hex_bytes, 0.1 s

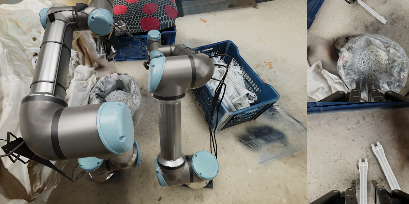R 3 917 812, -1 100 0, 100 1 -2, 30. L -218 599 621, -13 99 -5, 59 4 -80, 14. Camera 953, 0 85 52, 100 0 0

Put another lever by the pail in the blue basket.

80380081D800800800AA2800800800800800800D6C
